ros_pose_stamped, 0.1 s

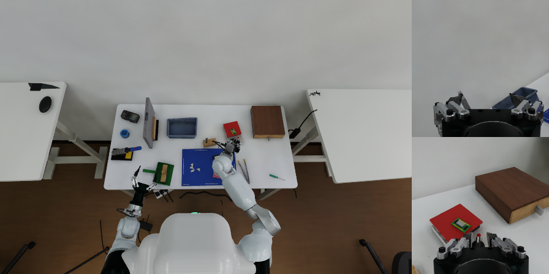R 619 -271 93, 71 -39 -59, -48 -88 0, 29. L 410 231 212, 96 -26 5, -22 -87 -45, 83. Camera 77 -47 1375, 40 -2 -91, -3 -100 2
right_pose: {position: {x: 0.6195, y: -0.2710, z: 0.0929}, orientation: {x: 0.863, y: -0.222, z: 0.440, w: 0.113}}
right_gripper: {position: 0.0292}
left_pose: {position: {x: 0.4100, y: 0.2313, z: 0.2123}, orientation: {x: -0.644, y: 0.248, z: -0.720, w: 0.072}}
left_gripper: {position: 0.0834}

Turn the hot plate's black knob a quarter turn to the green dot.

right_pose: {position: {x: 0.6265, y: -0.2712, z: 0.0742}, orientation: {x: 0.862, y: -0.227, z: 0.439, w: 0.115}}
right_gripper: {position: 0.0277}
